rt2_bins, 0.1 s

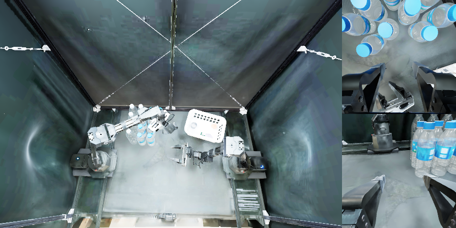R 54 -5 102, 12 99 -1, 99 -12 1, 63. L 197 72 215, 0 0 -100, 78 -63 0, 47. Camera -230 13 1252, 45 -1 -90, 1 -100 2

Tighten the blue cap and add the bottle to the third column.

0 128 128 128 128 128 128 1 116 127 128 128 128 128 64
